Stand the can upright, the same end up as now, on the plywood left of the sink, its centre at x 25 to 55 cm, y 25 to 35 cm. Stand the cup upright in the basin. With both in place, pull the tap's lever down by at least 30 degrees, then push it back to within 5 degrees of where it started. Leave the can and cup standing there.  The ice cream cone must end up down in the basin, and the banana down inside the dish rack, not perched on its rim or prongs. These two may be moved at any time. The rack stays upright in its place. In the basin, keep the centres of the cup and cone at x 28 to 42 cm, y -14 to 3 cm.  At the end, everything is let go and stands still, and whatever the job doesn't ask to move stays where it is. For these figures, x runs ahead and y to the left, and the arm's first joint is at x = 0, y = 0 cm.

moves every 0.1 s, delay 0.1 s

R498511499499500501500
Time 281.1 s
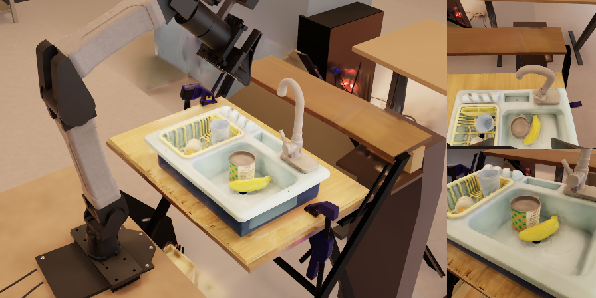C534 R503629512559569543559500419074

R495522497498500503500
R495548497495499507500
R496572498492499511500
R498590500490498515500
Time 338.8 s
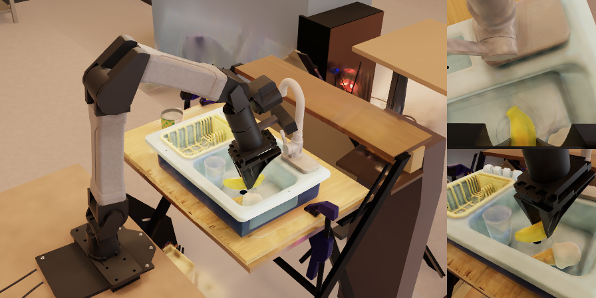C534 R510686500532594509532498405027

R504406511507490489490
R494417521508482489490
R477445535507470492490
R466466547506461494490
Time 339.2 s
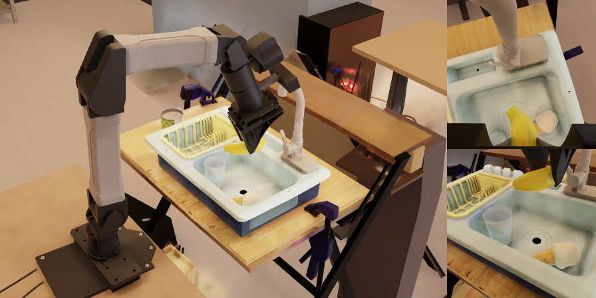C534 R509663503535592516543499410027

R460479554505455495490
R461482554506453496490
R460482552506453496490
R460482551506453496490
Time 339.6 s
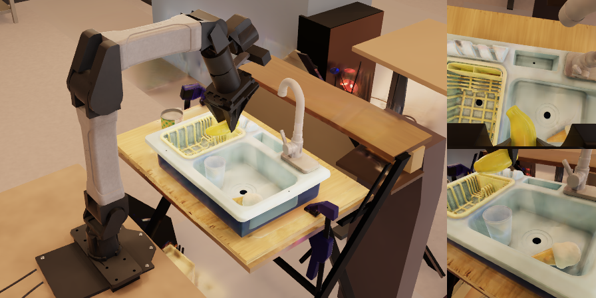C534 R495662519522592532579502439027

R462483549506455496490
R465485547506457496490
R476500536505468497490
R484513527505476498490
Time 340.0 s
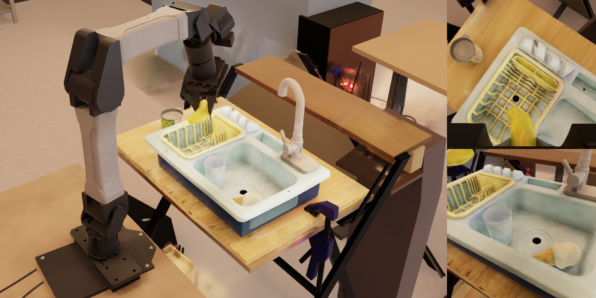C534 R482661532506591540598503479027

R493524516504486498490
R494533507501492500490
R494534504501495500490
R496532505502497499490
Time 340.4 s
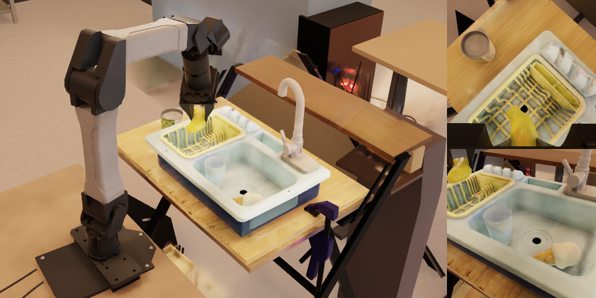C534 R481673535503591542599503488027

R496531504502497499490
R496531504502498499490
R496526505502498499490
R497522505
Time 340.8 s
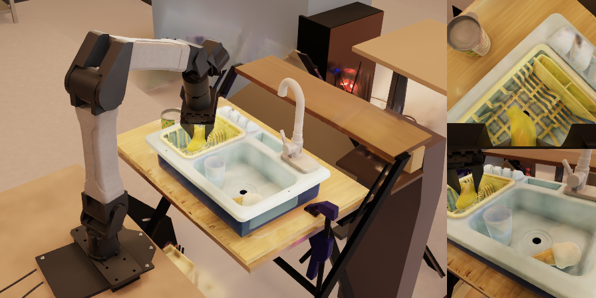C534 R481685534503590543599502489027

R500517507
R501516508
R501510507
R499505505
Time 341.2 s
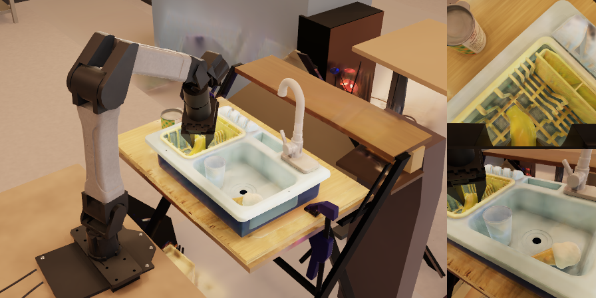C534 R481691535503590543599502489027

R500500505
R500499506502498499490
R500498506
R500498506
